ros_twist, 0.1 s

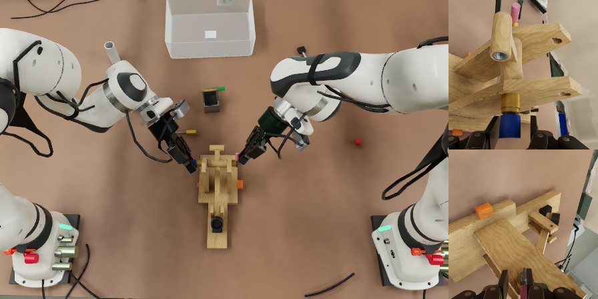R 196 -58 162, -47 59 -66, -80 3 60, 23. L 172 91 151, -66 -56 -51, -63 3 78, 36. Camera -239 -15 1154, 42 1 -91, 0 -100 -1

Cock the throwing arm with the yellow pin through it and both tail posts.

right_twist: {linear: {x: -0.002, y: 0.007, z: 0.001}, angular: {x: 0.00, y: 0.00, z: 0.00}}
right_gripper: {position: 0.024}
left_twist: {linear: {x: 0.008, y: 0.002, z: -0.003}, angular: {x: 0.00, y: 0.00, z: 0.00}}
left_gripper: {position: 0.036}
